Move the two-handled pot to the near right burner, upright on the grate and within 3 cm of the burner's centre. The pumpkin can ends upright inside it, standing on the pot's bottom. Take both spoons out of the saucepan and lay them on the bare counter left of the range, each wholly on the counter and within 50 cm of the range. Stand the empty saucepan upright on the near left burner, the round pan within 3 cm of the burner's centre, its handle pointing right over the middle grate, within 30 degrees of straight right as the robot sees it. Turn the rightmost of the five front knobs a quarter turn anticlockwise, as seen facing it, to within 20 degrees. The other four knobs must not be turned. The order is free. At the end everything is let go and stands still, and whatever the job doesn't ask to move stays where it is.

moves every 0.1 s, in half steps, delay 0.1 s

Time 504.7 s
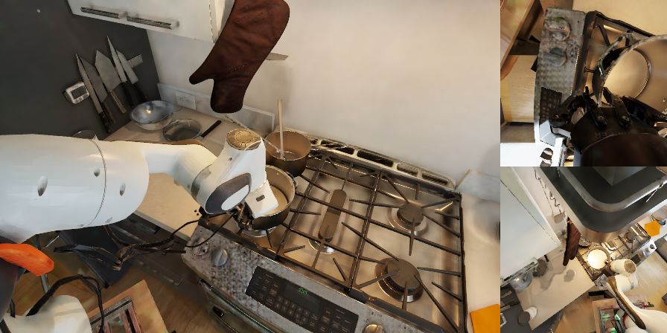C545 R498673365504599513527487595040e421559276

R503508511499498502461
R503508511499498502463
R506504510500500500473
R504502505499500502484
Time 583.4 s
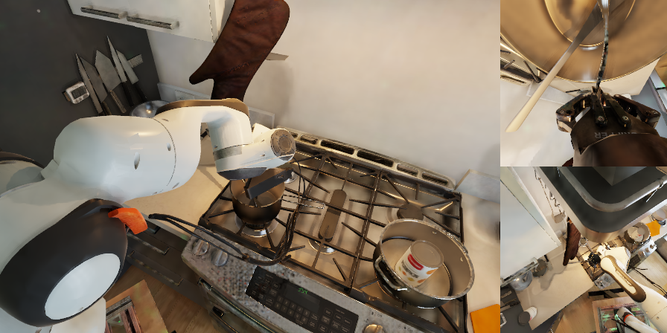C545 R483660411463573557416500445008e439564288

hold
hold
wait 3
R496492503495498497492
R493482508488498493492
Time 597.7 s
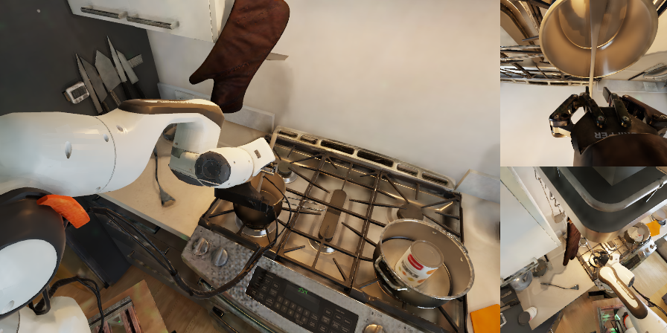C545 R506650404530563571408500539038e425560285

R519508544504498497500
R517504541
R511502538
R506498535
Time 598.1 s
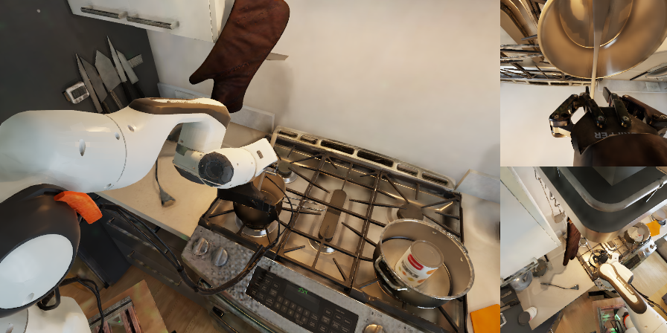C545 R508652405531563571408500540038e427561286

R504496534
R502496533
R502496533
R502498530
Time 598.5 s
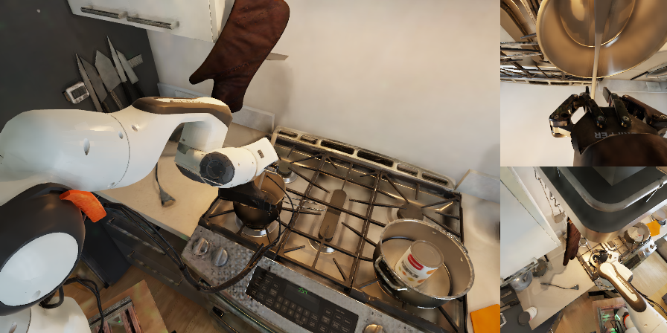C545 R509651407531562572408500539038e428561287

R499500522
R497502514
R497500505
hold
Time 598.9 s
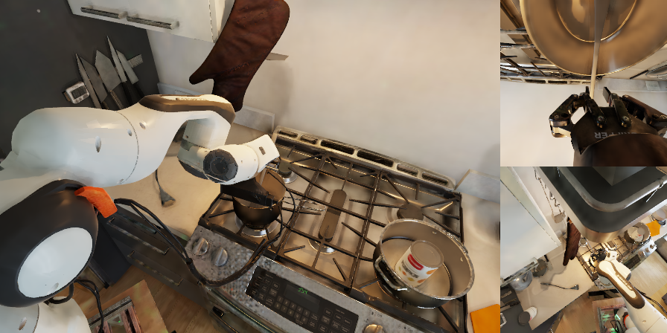C545 R509651410530562573407500538038e430562289

R497498496
R498498495
R498498495
R498498495
R497498496
R497498496
R497498496
R497498496
R497498496
R497498496
R497498496
R497500496
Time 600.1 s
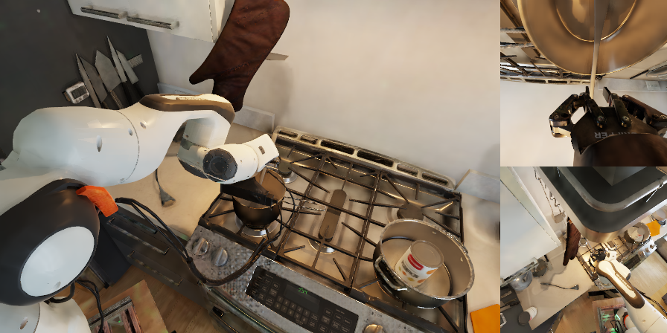C545 R509651410530562573408500538038e430562289

R497502496
R497502496
R497502496
hold
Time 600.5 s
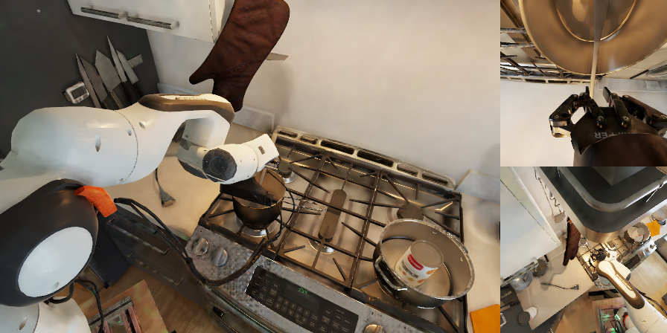C545 R509651410530562572408500538038e430562289

hold
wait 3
R503506504501502503500
R506510506501504503500
R510514507501506503500
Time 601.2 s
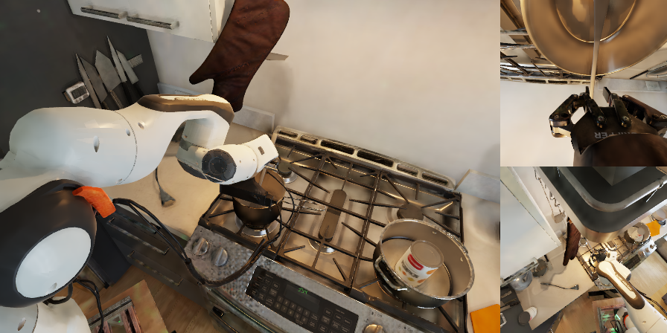C545 R508651409530562572408499539038e430562289

R511514508
R516516513
R517518518499504497500
R520518522
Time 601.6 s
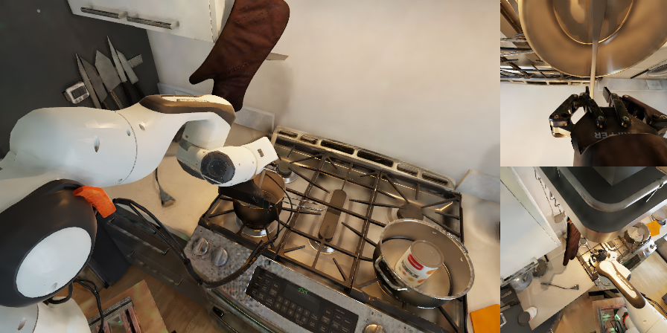C545 R508652409531562572408499540038e430562289

R521518528
R522518530
R522518530
R522518530
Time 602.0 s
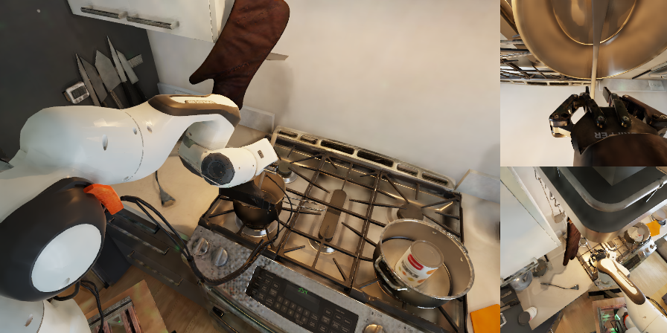C545 R509654410532562572409499541038e432563291

R521518532
R521516529
R520516527
R520516527
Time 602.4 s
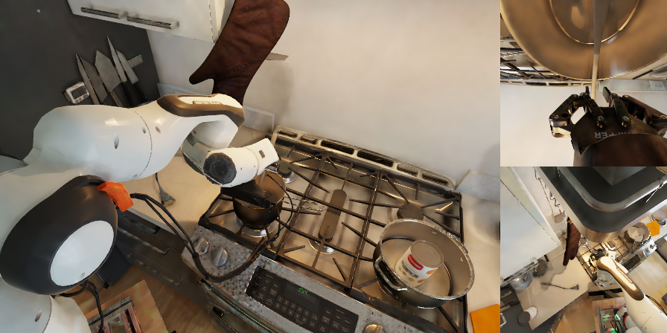C545 R510655412531562572409499541038e434564292

R519512524
R518510521
R518508517
R516508516
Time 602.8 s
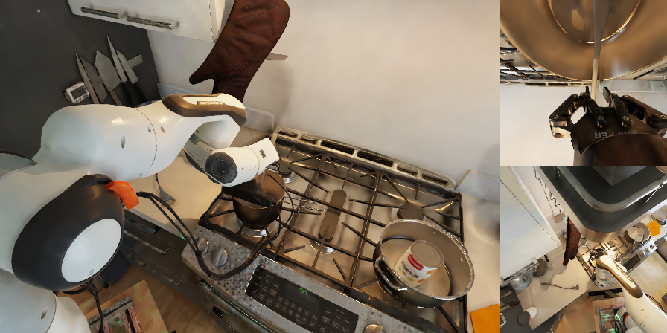C545 R510656413531562572409499541038e435564294

R515508515
R515508515
R514508512498502499462
R511508508498502499462
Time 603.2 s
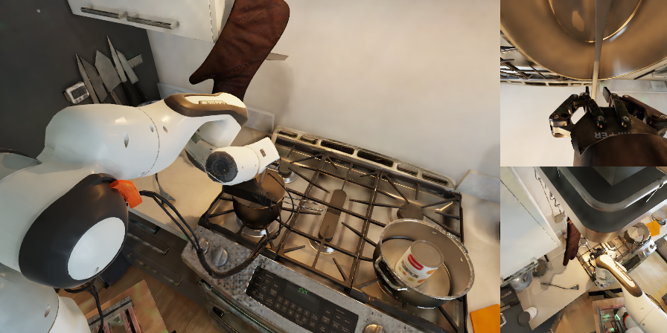C545 R511657414532562572409500541036e436565295

R509504505500502500464
R504500502500500500475
R501498498500500500485
R498498499500500500487
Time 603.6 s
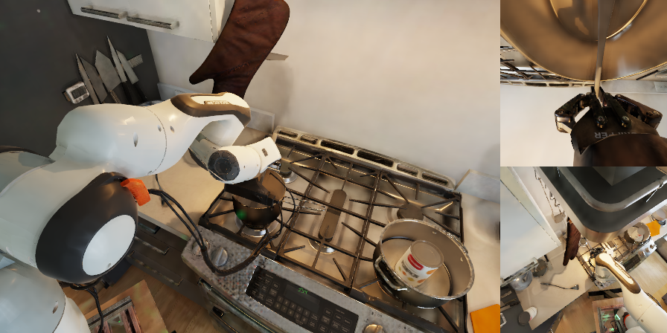C545 R512657415533562571409500542013e438566296

R498498499500500500487
R498498499500500500487
hold
hold
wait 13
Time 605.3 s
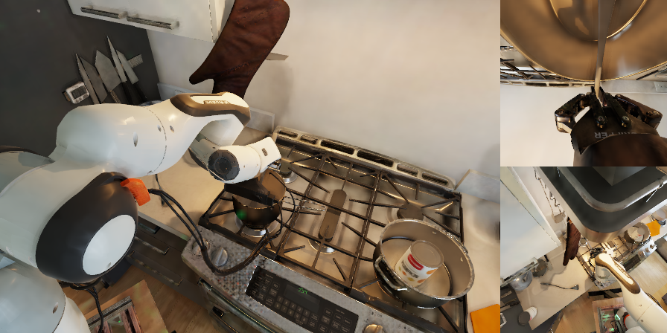C545 R512657415533562571409500542013e437565296

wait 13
R504492500497500501490
R502482505494500503490
R504474509493500505490
R494474511492500507490
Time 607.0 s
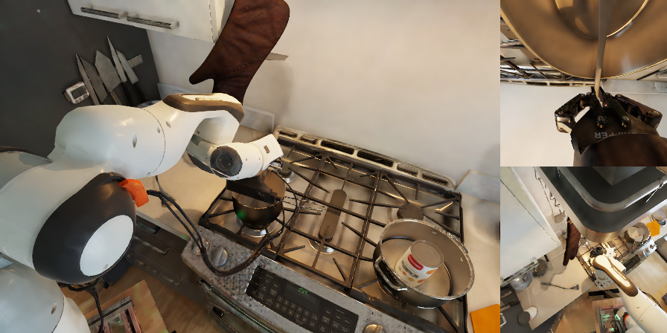C545 R514654416533564570409501541013e436565295

R495462513491500509490
R496460512490500510490
R496466503484502512490
R501448510478502515490
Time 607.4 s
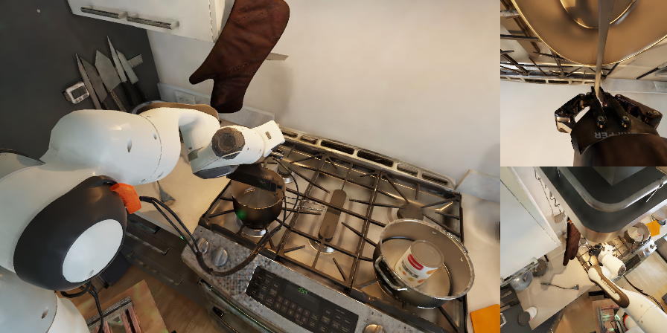C545 R514649420531567567409501541013e435564293

R505454503479502514490
R488444498474500515490
R467436494471496516490
R443454483474492513490
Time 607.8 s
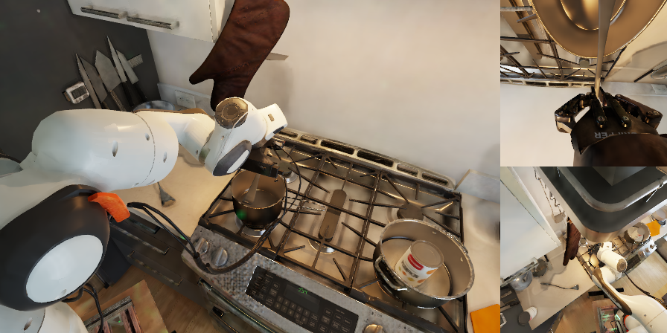C545 R511642418526578557409501541013e432562289

R431474472482490508490
R423498461485488506490
R439512465489490503490
R435518460489490503490
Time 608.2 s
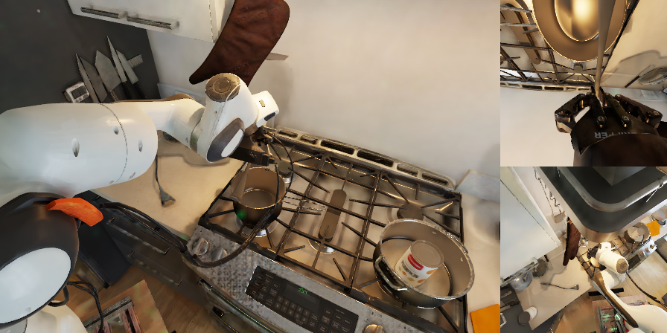C545 R500639414520583551407500537013e426560283

R430518457489488503490
R418516453489486503490
R431508463492488502490
R426510464492486502490
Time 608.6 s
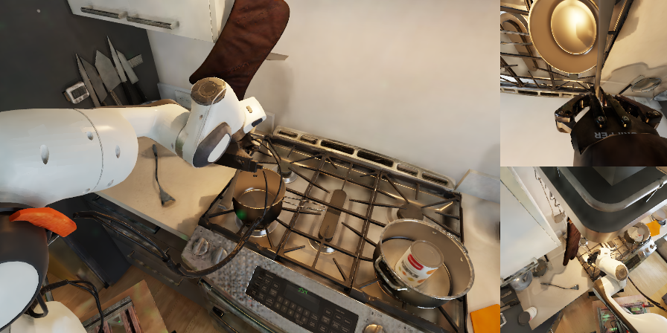C545 R490642408518586548406501533013e421559278

R422512464491484504490
R413518464490482506490
R427512474493484505490
R424518486493484505490
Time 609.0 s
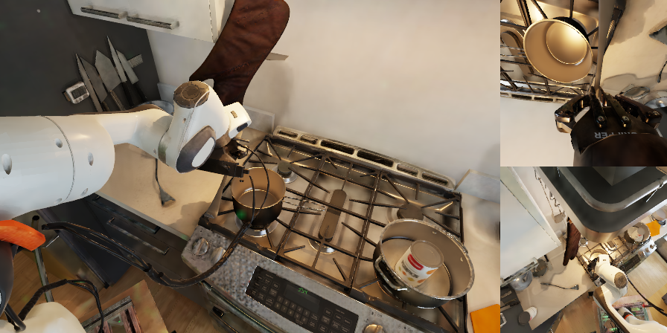C545 R480645402514589544404502528013e417559273

R419524495493482505490
R410532503490480506490
R426524506493482505490
R430528519493482505490
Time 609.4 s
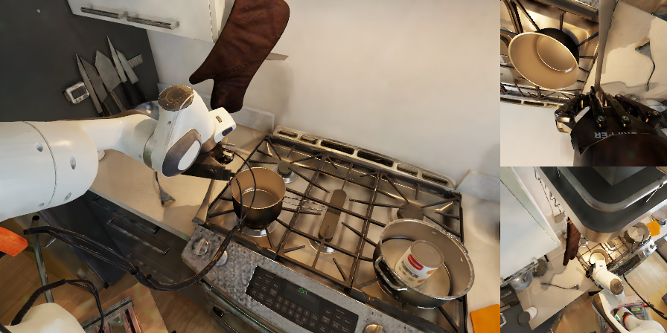C545 R469651401511591540402502521013e415559272

R433532532493480505490
R427540542491478504490
R440534543491482504490
R446540553491480504490
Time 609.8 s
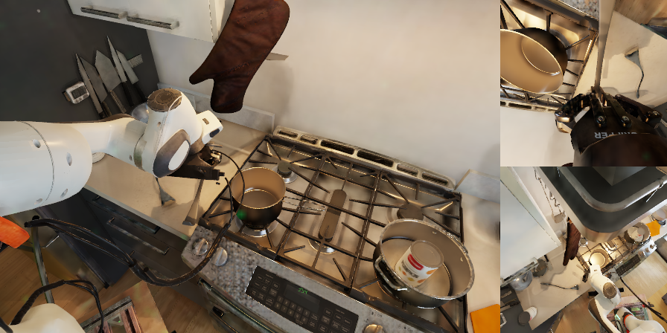C545 R460655403507593537401502514013e415559274

R451542565491480504490
R448546579489480503490
R457536575491484504490
R454538580493484505490
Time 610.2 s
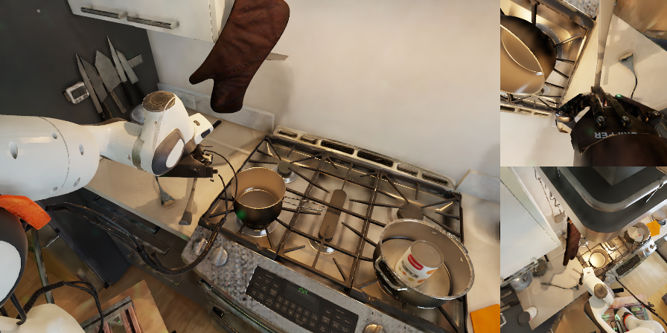C545 R452662408505594533400504506013e418560280

R453540582492484507490
R446546587490482506490
R456536576492486507490
R453540579490484506490
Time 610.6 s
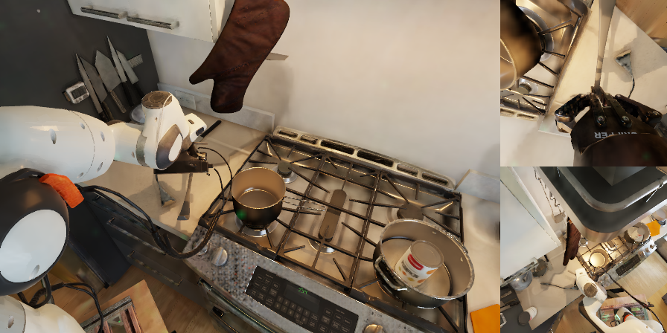C545 R445669416503596528400504498013e424562290

R452542581490484506490
R444546586490482506490
R453538575492486507490
R455546575491486509490
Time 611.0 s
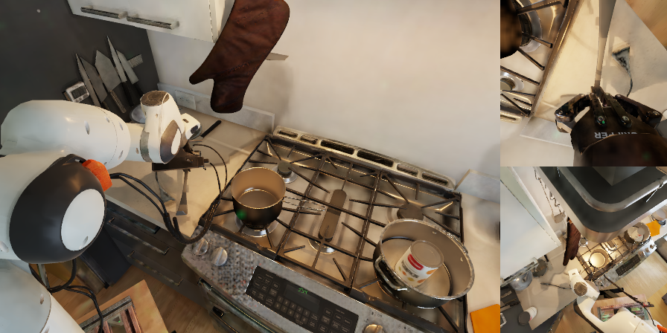C545 R438676423501597524401503490013e428565299

R455552575490486506490
R454556577490486506490e528552595
R460548569492488507490e521548582
R473552558493492505490
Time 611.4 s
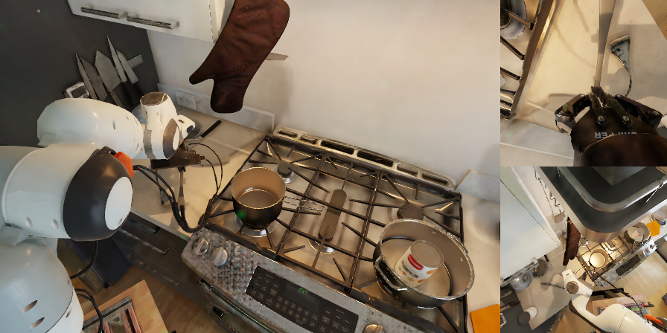C545 R431683429499598520401502484013e431569307

R487552545495494504490
R497550535496496503490
R499546531
R499532531
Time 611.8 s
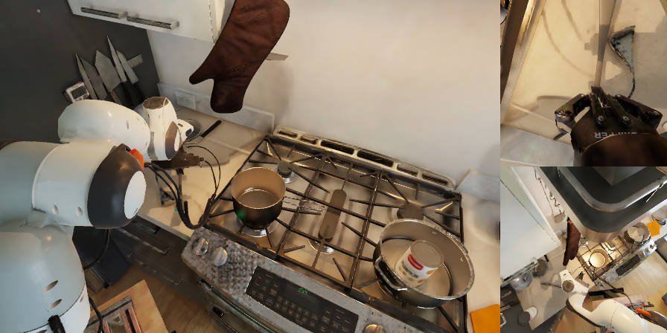C545 R430690430498598517402501483013e432572312

R498526533
R498522533
R498520533
R498522533
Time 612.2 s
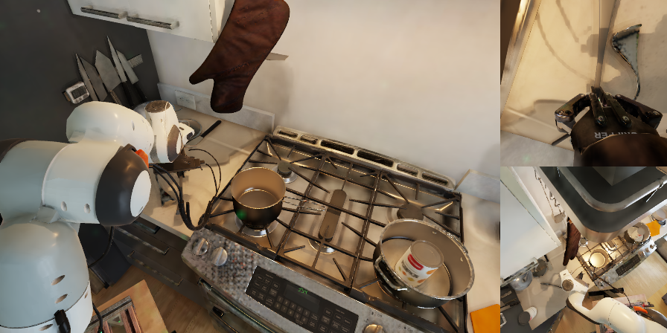C545 R430693431498599517402501482013e433574314

R498522533
R499522531
R499524531
R499518531
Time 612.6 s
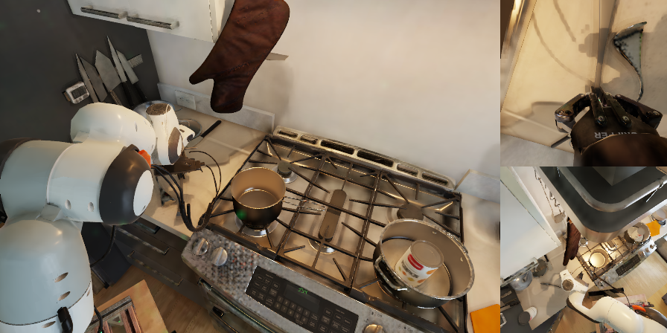C545 R430696431498599517402501482013e433575315

R499514531
R499508531
R499506531
R499504531
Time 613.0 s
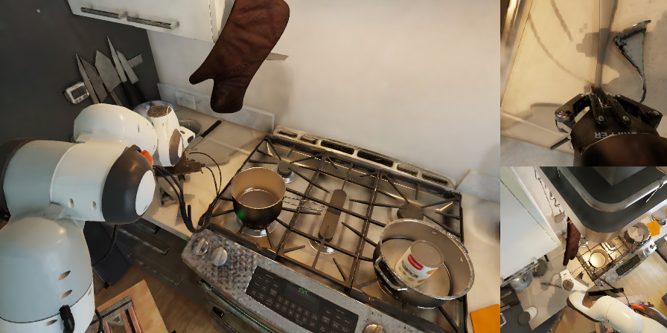C545 R430696431498599517402501482013e434575316

R500506530
R500506525
R499506518
R499504511
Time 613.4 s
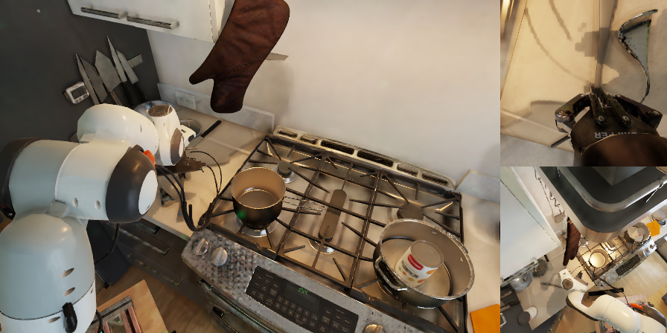C545 R430697434497598518402501483013e434576317

R498502504
hold
R499496497
R500496496
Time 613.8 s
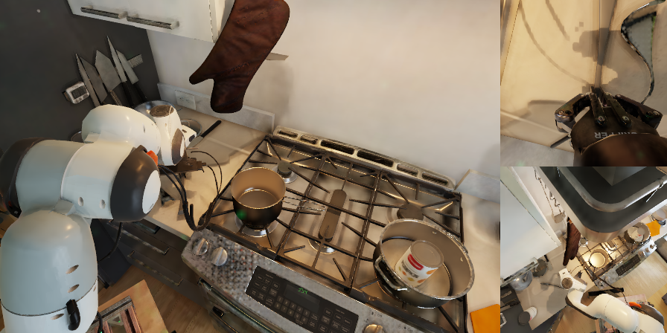C545 R430697435497598518402500483013e435577318

R500496496
R500498496
R500498496
R500498496
R500498496
R500498496
R500498496
R500498496
R500498496
R500498496
R500498496
R500498496
R498498495
R498500495499500502525
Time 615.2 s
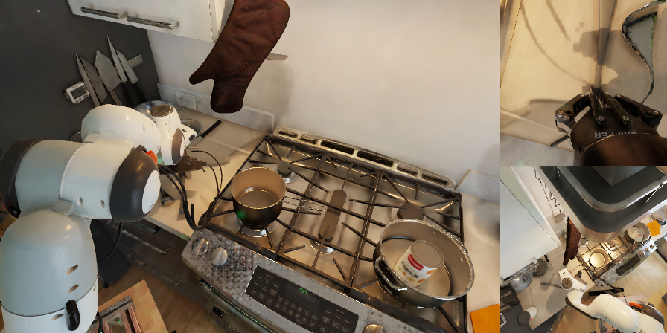C545 R430697435497598519402500482013e434577318

R498500495499500502525
R499500497499500502525
R501500498499500502515
R501502498500500500506
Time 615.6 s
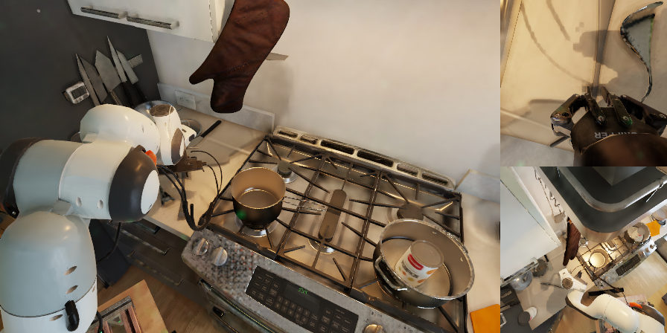C545 R430697435497598519402500482039e434577318

hold
hold
hold
hold
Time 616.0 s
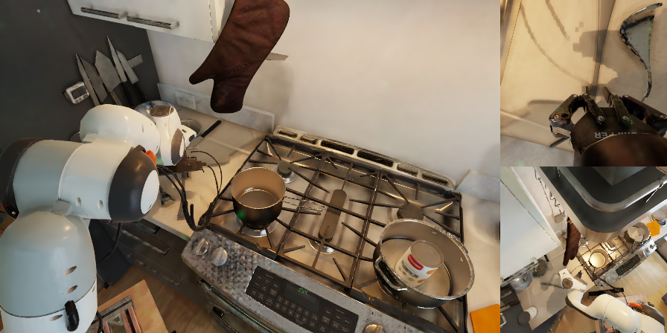C545 R430697434497598518402500482038e434576317

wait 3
R499482497
R501464494
R500424484
R497392471
R480374444
R465368422
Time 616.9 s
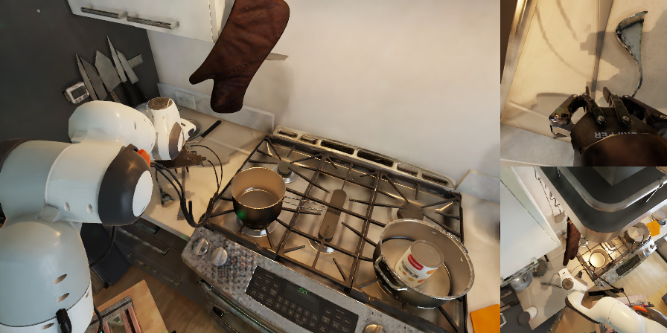C545 R430685434497598520402500482038e432572311

R448384403
R438402391
R448430403
R461450420
